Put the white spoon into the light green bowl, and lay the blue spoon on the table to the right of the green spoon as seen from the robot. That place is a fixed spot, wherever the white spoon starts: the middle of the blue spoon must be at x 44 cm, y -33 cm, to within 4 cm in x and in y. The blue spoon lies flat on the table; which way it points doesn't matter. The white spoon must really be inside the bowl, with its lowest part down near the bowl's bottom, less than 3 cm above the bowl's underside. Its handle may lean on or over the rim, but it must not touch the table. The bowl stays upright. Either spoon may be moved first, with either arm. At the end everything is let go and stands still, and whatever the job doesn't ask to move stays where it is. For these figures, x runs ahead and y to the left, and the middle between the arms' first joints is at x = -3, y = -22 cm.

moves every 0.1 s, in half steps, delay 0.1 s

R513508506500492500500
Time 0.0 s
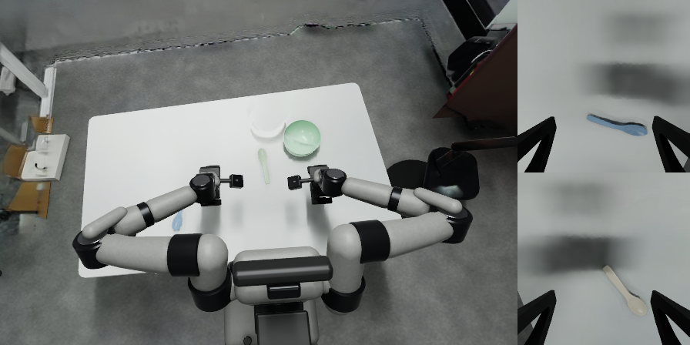C569 R548774335499600497494503600089e607685289 L457771335498600504506504400089e407684276

R529512517502484498500
R565532532505468497480
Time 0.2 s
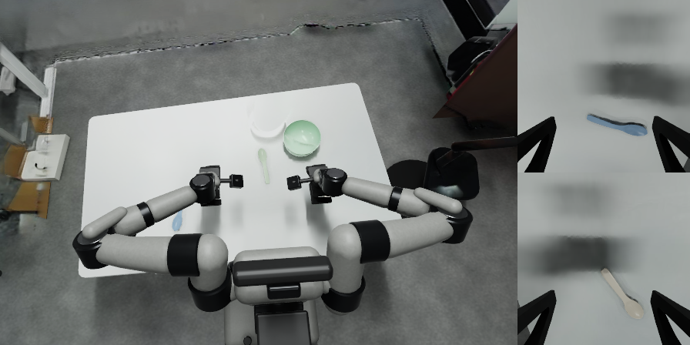C569 R548774336498600497489503599089e607685288 L457771335498600504506504400089e407684276

R591550538503454496480
R603568536501448496469e504494487
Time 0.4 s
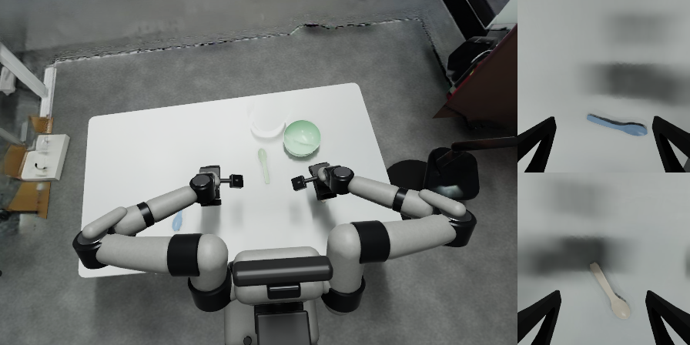C569 R554778340498600499475501597073e608684286 L457771335498600504506504400089e407684276

R593576535501448496481e501512504
R566570530504456499486
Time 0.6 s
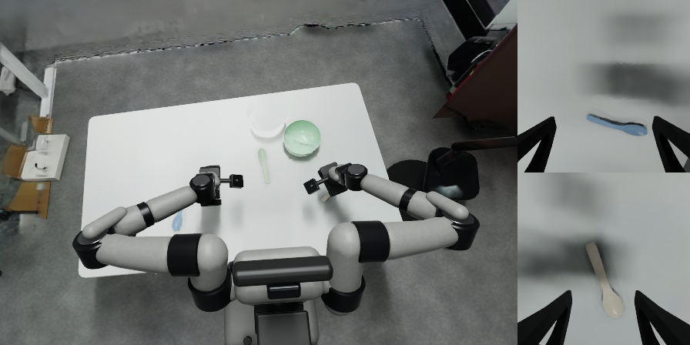C569 R565786343499600498457502590053e609684285 L457771335498600504506504400089e407684276

R533564520504462501500
R512546512502472500500
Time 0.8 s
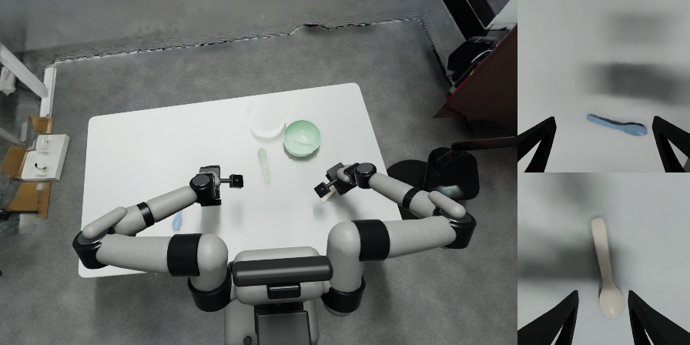C569 R571793345500600498445502583046e609686286 L457771335498600504506504400089e407684276

R500532510502482500500
R500512510504492501500
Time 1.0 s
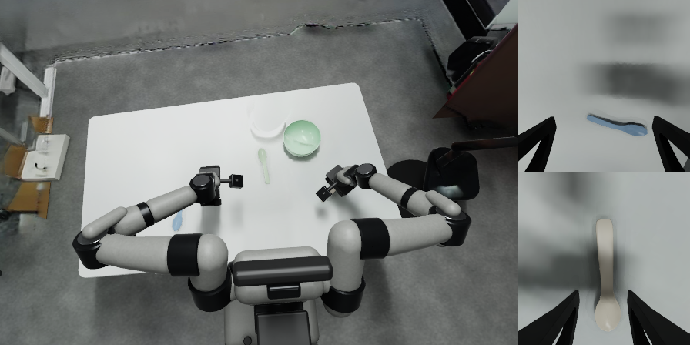C569 R572799345500600498436501577045e608689288 L457771335498600504506504400089e407684276

R503500509
R503496509
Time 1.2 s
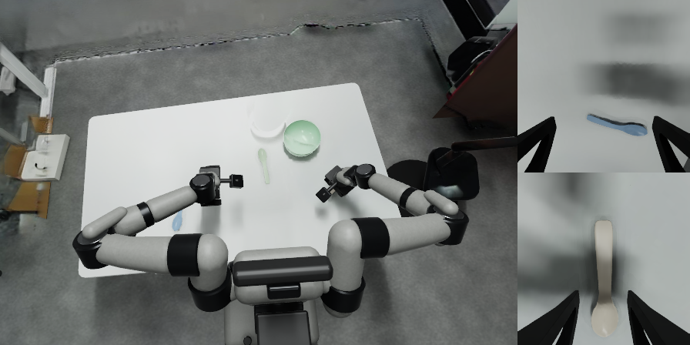C569 R571799345499600498436501576045e608690288 L457771335498600504506504400089e407684276

R503496509
R505496509
R505496509
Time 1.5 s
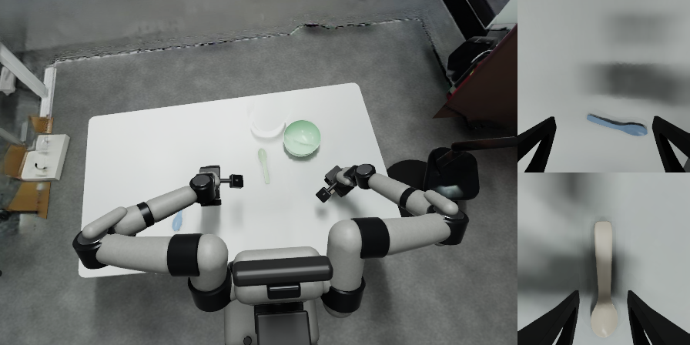C569 R571799345499600498435501576045e608690288 L457771335498600504506504400089e407684276

R503496507
R501498504
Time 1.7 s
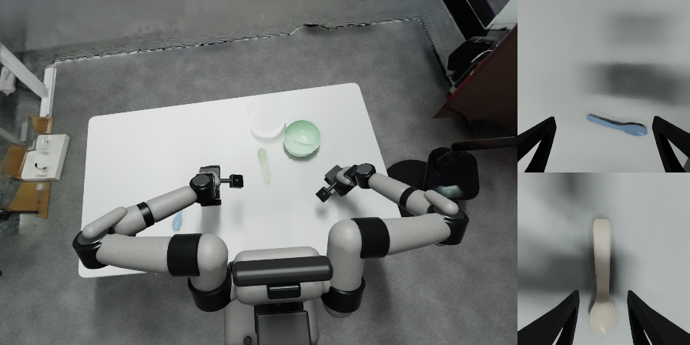C569 R571799346499600499435500576045e608690288 L457771335498600504506504400089e407684276

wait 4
R500512498
R500522498
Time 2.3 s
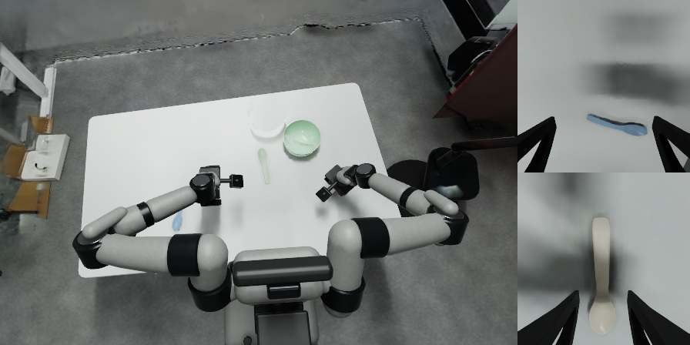C569 R572799346499600500435500576045e608691288 L457771335498600504506504400089e407684276

R499532496
R497536495498498500500
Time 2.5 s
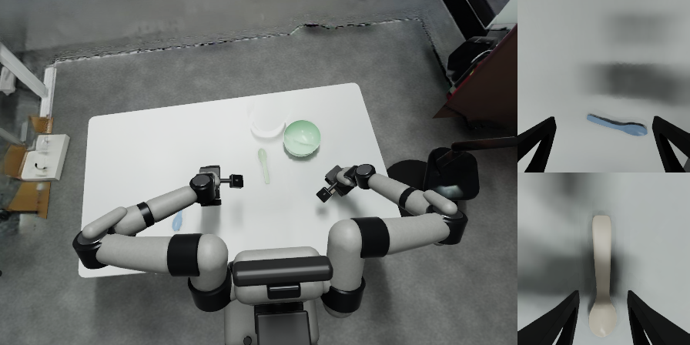C569 R572802346499600500435500576045e608692289 L457771335498600504506504400089e407684276

R496526497
R496518497
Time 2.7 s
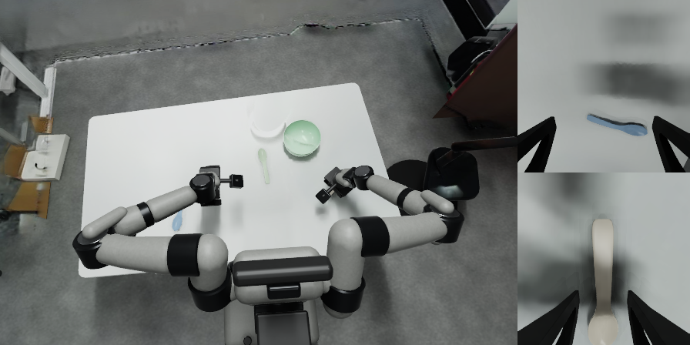C569 R572805346500600499435501576045e607694290 L457771335498600504506504400089e407684276

R498510500
R498510500
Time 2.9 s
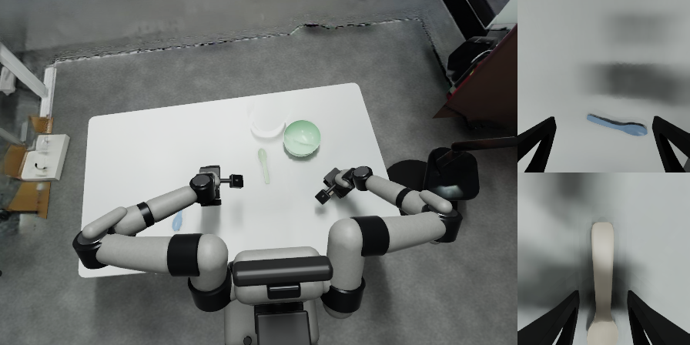C569 R572806346500600499434500575045e607694290 L457771335498600504506504400089e407684276

R498506500500500500460
R498504498500500500460
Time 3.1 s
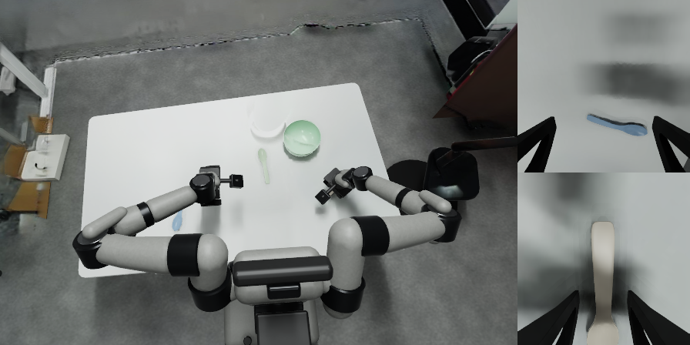C569 R572806346500600499434500575030e607695290 L457771335498600504506504400089e407684276

R498502498500500500470
R498502498500500500488
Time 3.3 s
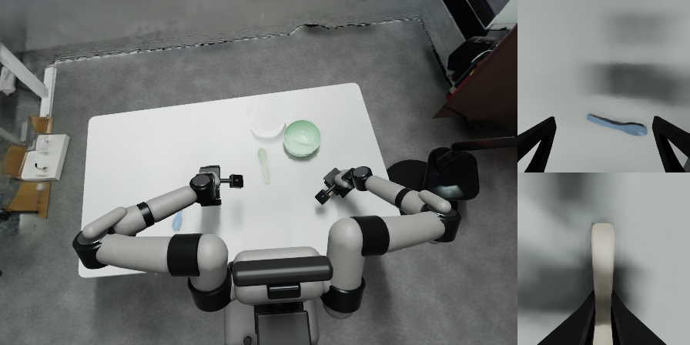C569 R572806346500600499434500575013e607695290 L457771335498600504506504400089e407684276

R498502498500500500488
R500502498500500500488
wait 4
R498482500
R498464500
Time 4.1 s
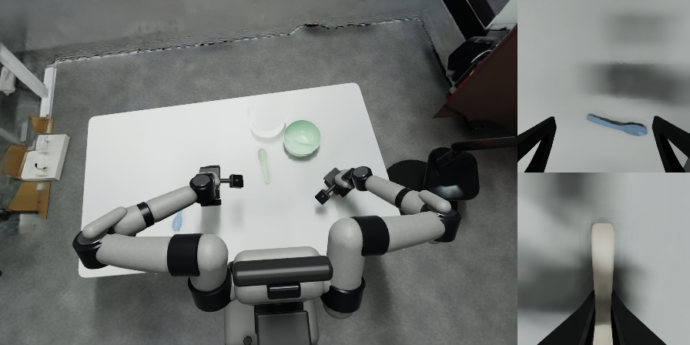C569 R571806346500600500434500575013e607694290 L457771335498600504506504400089e407684276

R487426516497508504490
R482396531493516505490
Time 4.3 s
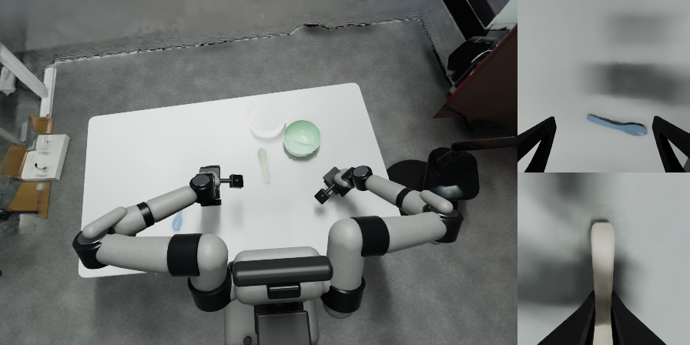C569 R570801346499600498436500576013e608692289 L457771335498600504506504400089e407684276

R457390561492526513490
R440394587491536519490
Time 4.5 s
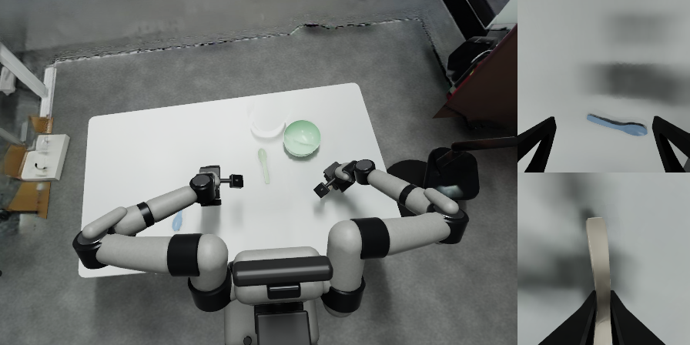C569 R567790351495600496443501582000e607689290 L457771335498600504506504400089e407684276

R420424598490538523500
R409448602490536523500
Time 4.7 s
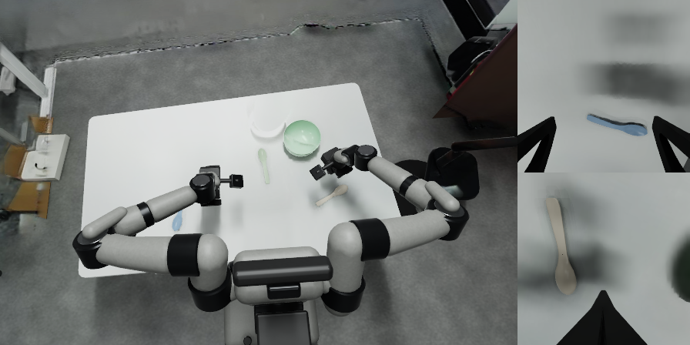C569 R561781362487599494455499589000e605689294 L457771335498600504506504400089e407684276

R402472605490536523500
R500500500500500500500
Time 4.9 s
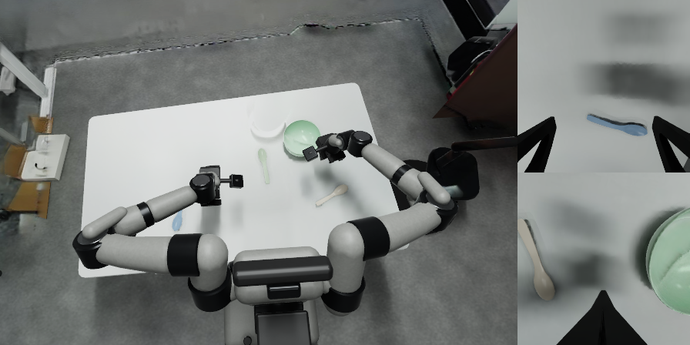C569 R552777373479598495468499595000e602692299 L457771335498600504506504400089e407684276

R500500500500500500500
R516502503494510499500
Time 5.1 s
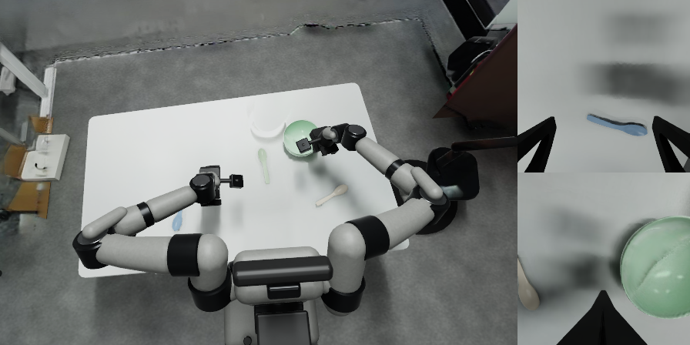C569 R554779369481598493465500594000e601693301 L457771335498600504506504400089e407684276

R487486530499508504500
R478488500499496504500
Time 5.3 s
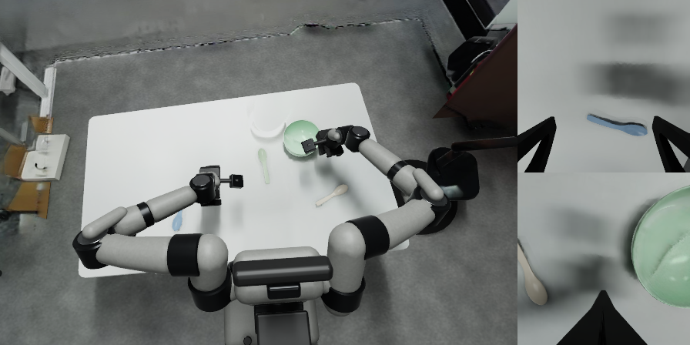C569 R556779374481598495471499596000e602694300 L457771335498600504506504400089e407684276

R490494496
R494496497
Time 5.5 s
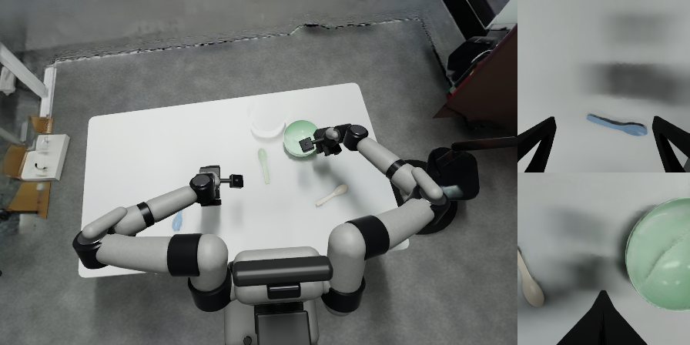C569 R554778374481598495470499595000e601694301 L457771335498600504506504400089e407684276

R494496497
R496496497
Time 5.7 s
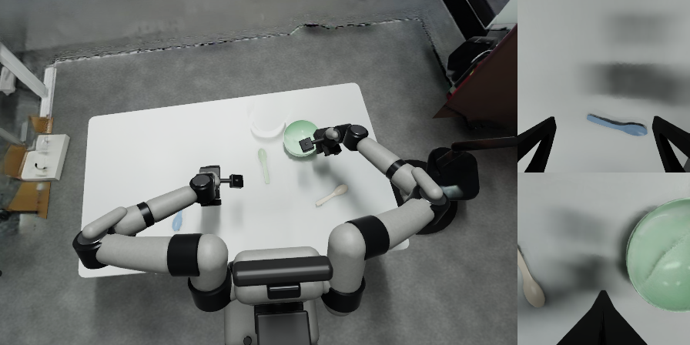C569 R554778374480598494470499595000e601694301 L457771335498600504506504400089e407684276

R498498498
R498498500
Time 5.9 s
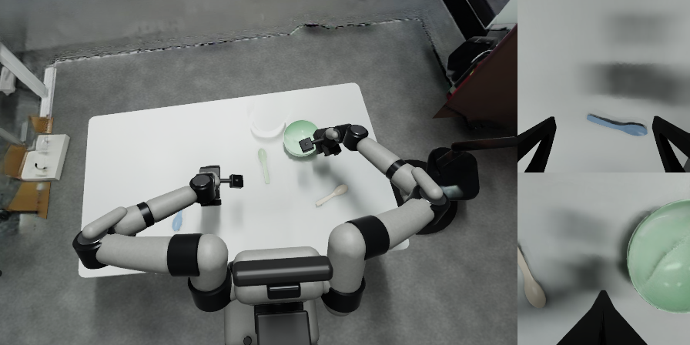C569 R553778373480598494470500595000e601694301 L457771335498600504506504400089e407684276

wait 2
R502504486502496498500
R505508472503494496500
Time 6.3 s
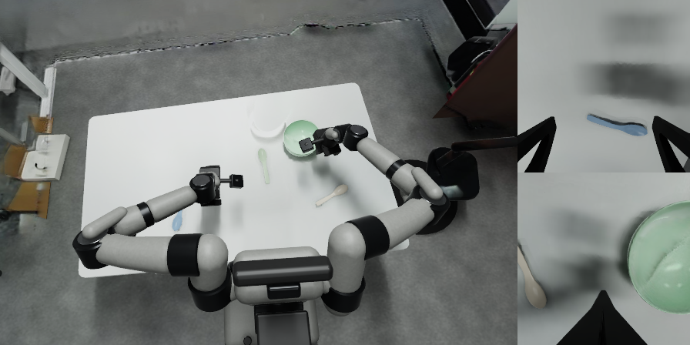C569 R553778373480598494469500595000e601693301 L457771335498600504506504400089e407684276

R514518444503490492514
R528530420504486487513
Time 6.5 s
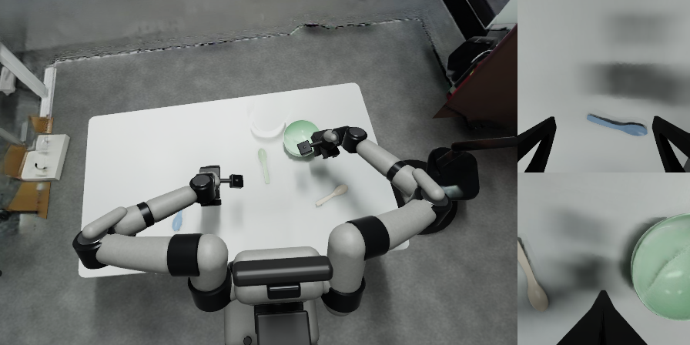C569 R552778369480598494466499594001e602692299 L457771335498600504506504400089e407684276

R532542400507482483529
R535544394509482483519
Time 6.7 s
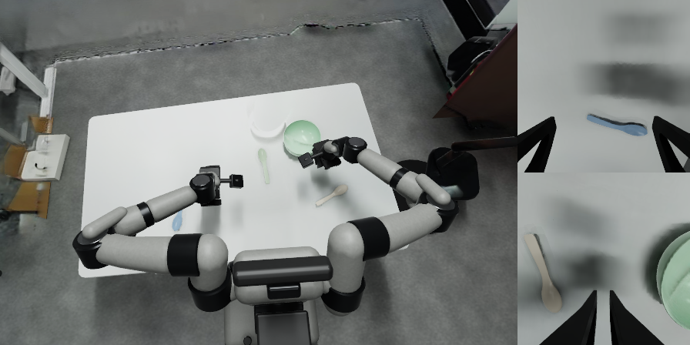C569 R554783357486599494458500591020e605689294 L457771335498600504506504400089e407684276

R531548404509484485524
R531550418509484485515
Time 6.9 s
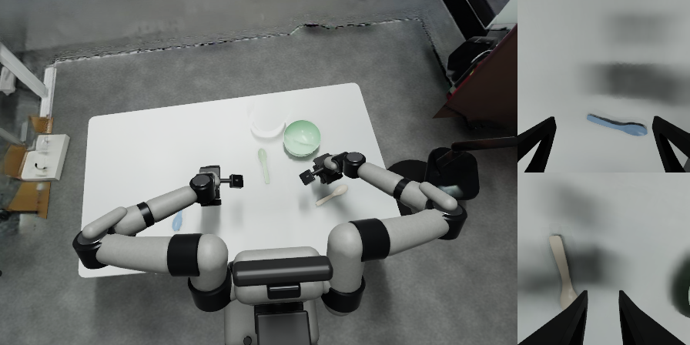C569 R556787348490599495453500588032e607688290 L457771335498600504506504400089e407684276

R520550443508486487509
R514552454506490491500
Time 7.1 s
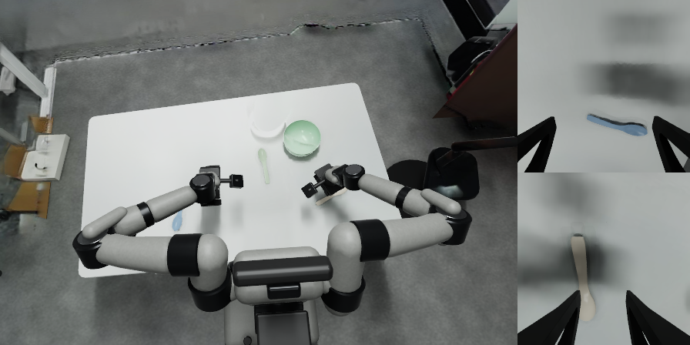C569 R559793339497600498447500585043e608687287 L457771335498600504506504400089e407684276

R507538481505494495500
R501528492505494497500
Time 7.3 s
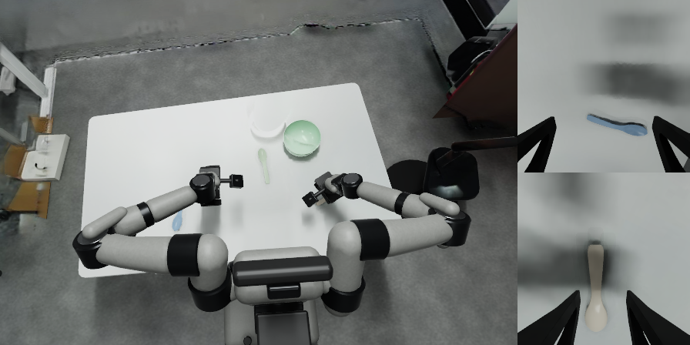C569 R560797336499600499446500584043e608688287 L457771335498600504506504400089e407684276

R502514502
R500508500
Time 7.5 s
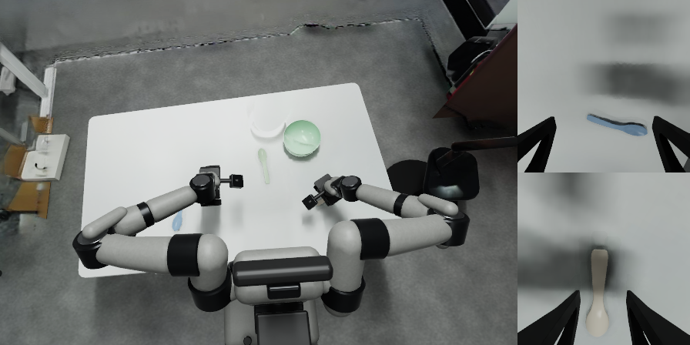C569 R560798337499600500444500583043e608689287 L457771335498600504506504400089e407684276

R504506501
R506504501
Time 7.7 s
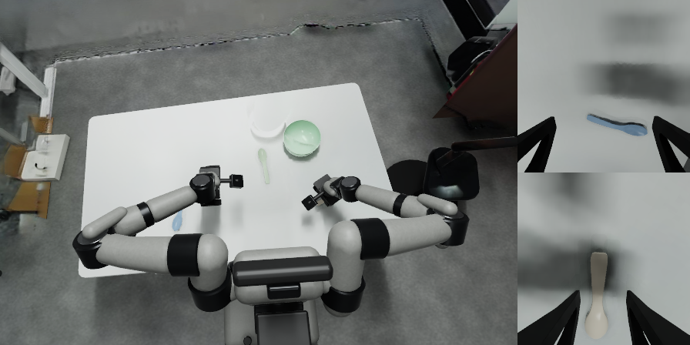C569 R560798336499600500444499583043e608689287 L457771335498600504506504400089e407684276

R504504501
R504504501
R504504501
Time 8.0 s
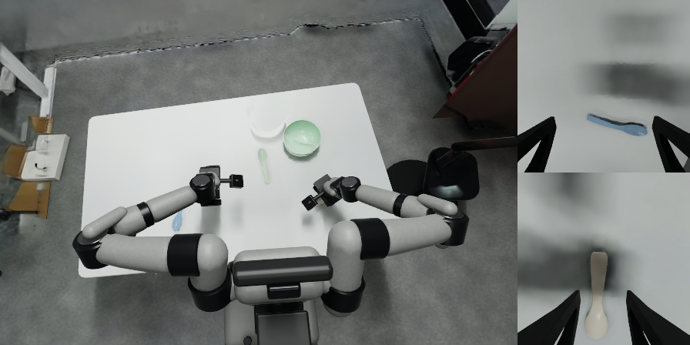C569 R560798336499600500444499583043e608689287 L457771335498600504506504400089e407684276

hold
hold
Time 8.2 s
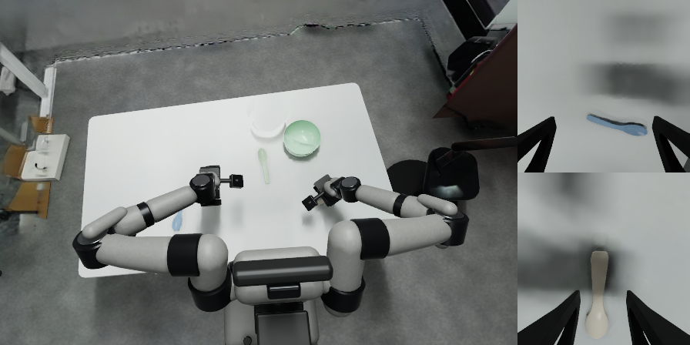C569 R560799336500600501444499583043e608690287 L457771335498600504506504400089e407684276

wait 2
R500504500500502500500
R500508498
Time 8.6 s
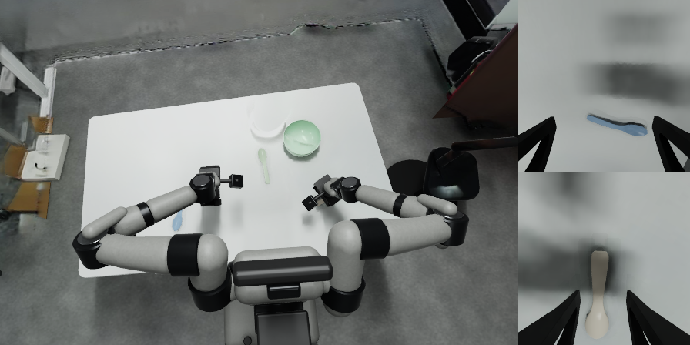C569 R560799337500600501444499583043e608690287 L457771335498600504506504400089e407684276

R501512496498502502500
R501510496498504502500
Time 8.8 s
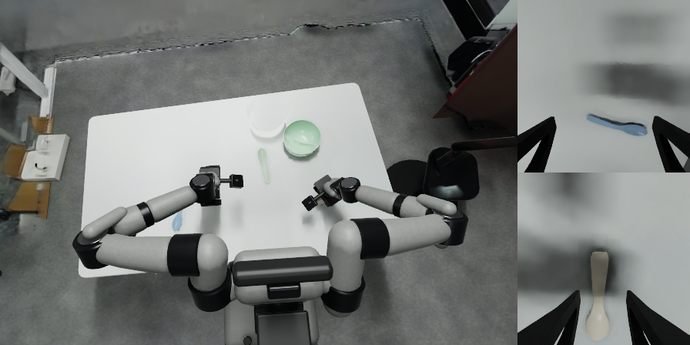C569 R560800336500600501445499583043e608690287 L457771335498600504506504400089e407684276

R498510498
R496508499
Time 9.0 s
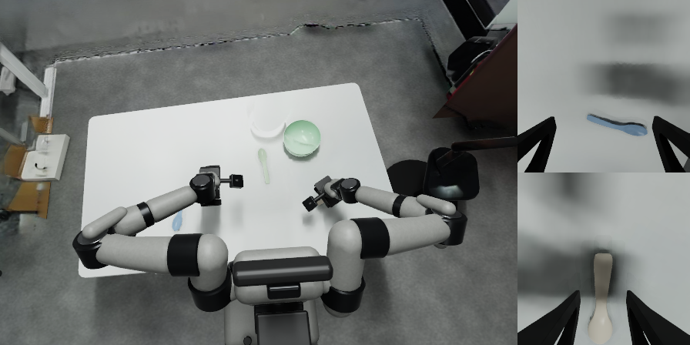C569 R561801336500600500445500584043e608691287 L457771335498600504506504400089e407684276

R498510500500502500500
R500510500
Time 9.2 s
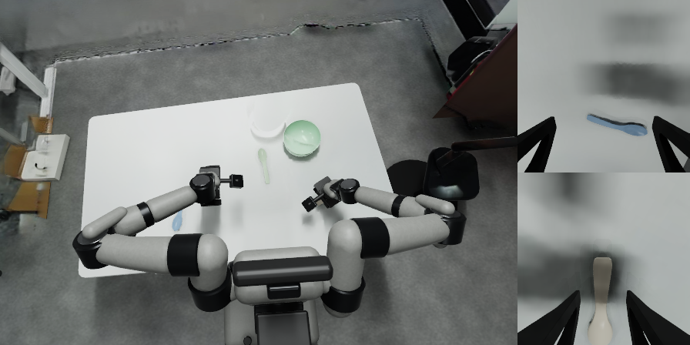C569 R560802336500600500446500584043e608692288 L457771335498600504506504400089e407684276

R498510500500504500500
R498510500
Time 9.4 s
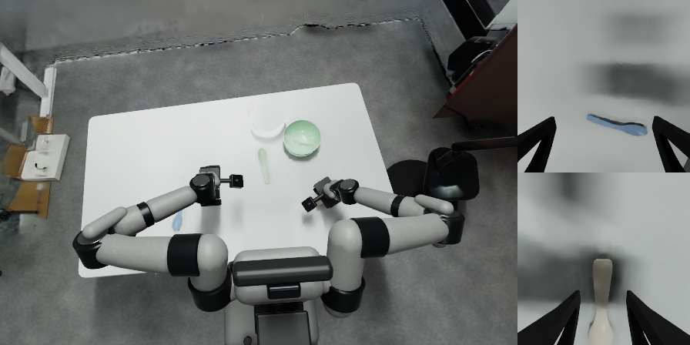C569 R561803336500600500447500585043e608693288 L457771335498600504506504400089e407684276

R498510498
R498510498
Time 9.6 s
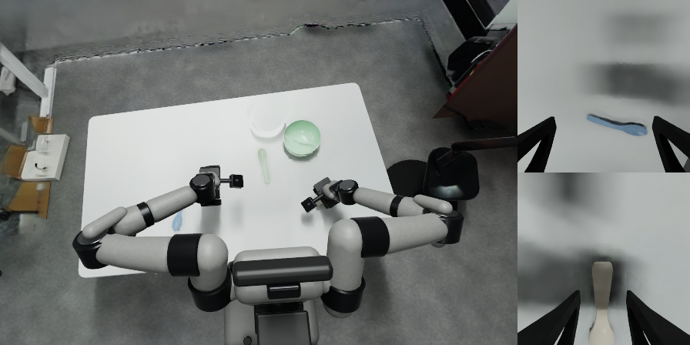C569 R560804336500600500447500585043e607693288 L457771335498600504506504400089e407684276

R500506500
R500506502
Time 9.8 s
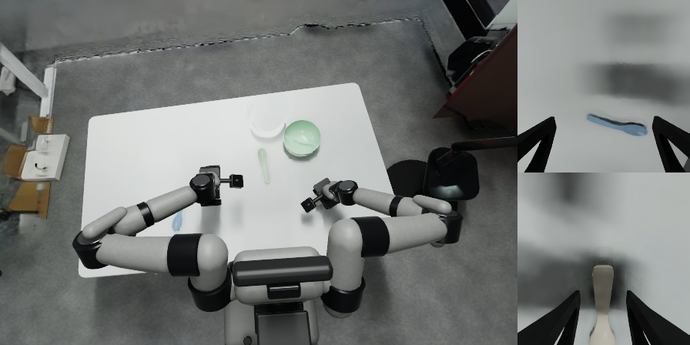C569 R560805335500600500448500585043e607694289 L457771335498600504506504400089e407684276

R500508502
R500506502
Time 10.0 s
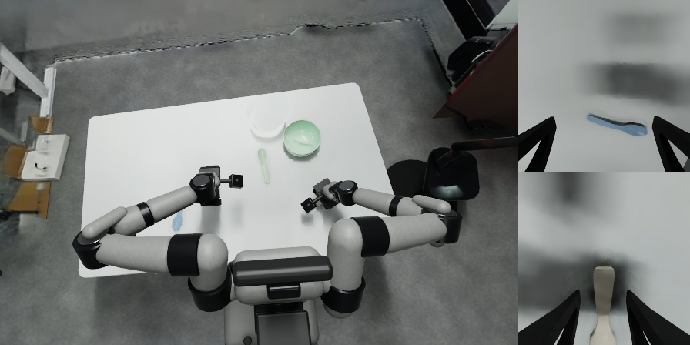C569 R560805335500600500448500585043e607694289 L457771335498600504506504400089e407684276

R500504502
R499504504
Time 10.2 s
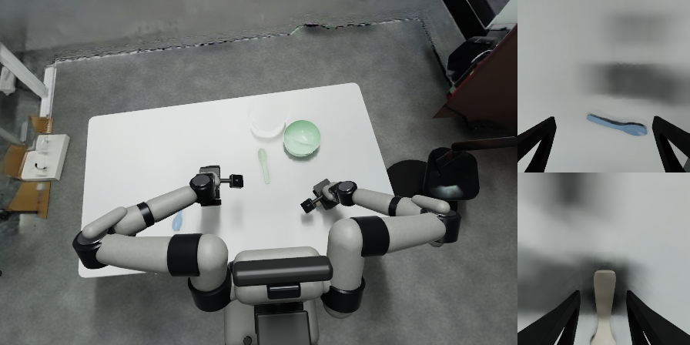C569 R560806335500600500448500585043e607695289 L457771335498600504506504400089e407684276

R499506504
R499506504
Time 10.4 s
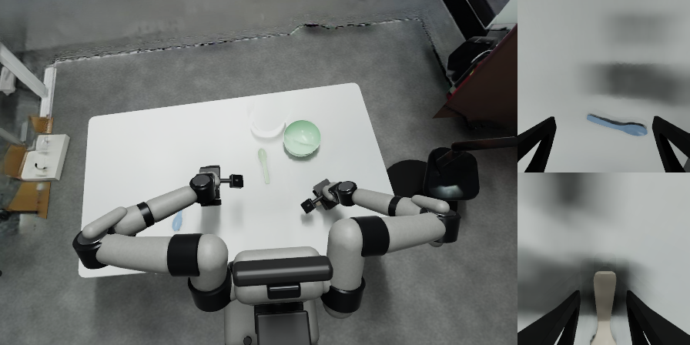C569 R560807335500600500448500585043e607695289 L457771335498600504506504400089e407684276

R500506502
R500500500
